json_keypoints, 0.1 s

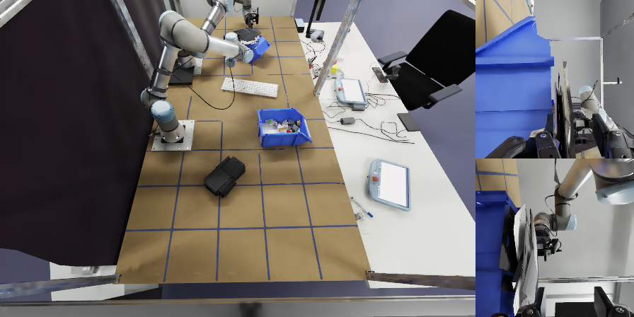R 445 368 229, 21 98 0, 0 0 100, 50. L 558 669 157, 15 -99 4, 1 4 100, 40. Camera 421 -1131 1018, 0 49 -87, 100 -1 -1
{"right": {"points": [419.3, 250.7, 229.6, 444.7, 367.9, 194.4, 444.6, 368.1, 264.0]}, "left": {"points": [539.9, 787.8, 151.9, 558.0, 670.6, 186.8, 557.4, 667.9, 127.3]}}

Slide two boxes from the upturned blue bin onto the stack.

{"right": {"points": [419.0, 250.0, 230.2, 444.5, 367.1, 195.0, 444.5, 367.4, 264.5]}, "left": {"points": [543.5, 767.9, 155.3, 561.3, 650.5, 190.1, 560.9, 648.1, 130.0]}}
